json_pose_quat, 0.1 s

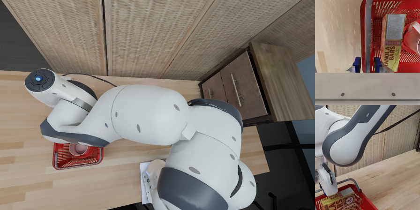R 352 432 177, 4 0 -100, -100 -2 -4, 28. Camera 150 251 868, 28 -31 -91, -9 -95 30
{"arm": {"position": [0.352, 0.432, 0.177], "rotation": [0.015, -0.715, 0.699, -0.016], "gripper": 0.028}}

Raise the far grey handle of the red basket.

{"arm": {"position": [0.339, 0.432, 0.182], "rotation": [-0.005, -0.715, 0.699, 0.000]}}
